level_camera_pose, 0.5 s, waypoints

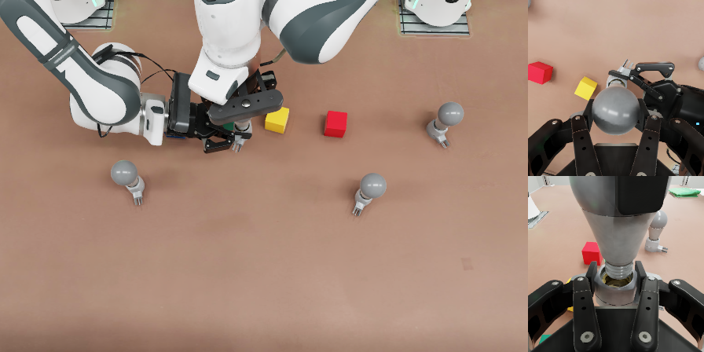R -34 870 404, 96 29 2, 2 1 -100, 45. L -42 781 401, 1 100 0, -97 1 -25, 58. Camera 1042, 1 95 31, 100 -1 0
R491717351596529502502501400045 L490695350501600500403501475058

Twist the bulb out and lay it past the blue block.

R491718351596529502502500400005 L489694351500600500403500476018
